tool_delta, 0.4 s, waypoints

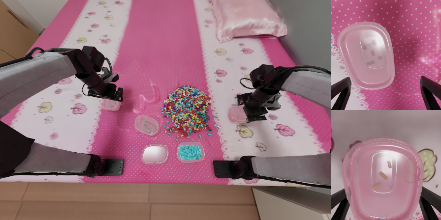R 401 481 198, 22 97 -7, 5 -9 -99, 93. L -273 455 269, 0 100 6, 98 1 -20, 97. Camera 552, 0 92 40, 100 0 0

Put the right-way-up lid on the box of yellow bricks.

R503502512501501500495 L458550480499498528501
